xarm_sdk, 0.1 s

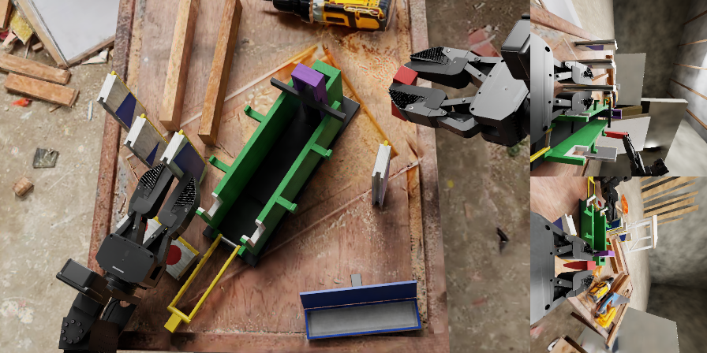R 469 -218 163, 70 57 -42, 63 -77 0, 22. L 485 114 72, 73 -69 0, -69 -73 0, 15. Camera 141 -52 849, 36 5 -93, -29 -94 -17
right.set_servo_cartesian([469.1, -218.2, 163.5, 179.6, -64.9, 39.7])
right.set_gripper_position(225)
left.set_servo_cartesian([485.3, 113.9, 72.4, 140.5, -89.7, -3.9])
left.set_gripper_position(154)

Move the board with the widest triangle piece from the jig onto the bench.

right.set_servo_cartesian([469.1, -218.1, 163.4, 179.6, -64.9, 39.6])
right.set_gripper_position(58)
left.set_servo_cartesian([487.2, 112.2, 67.9, 12.9, -89.8, 123.6])
left.set_gripper_position(0)
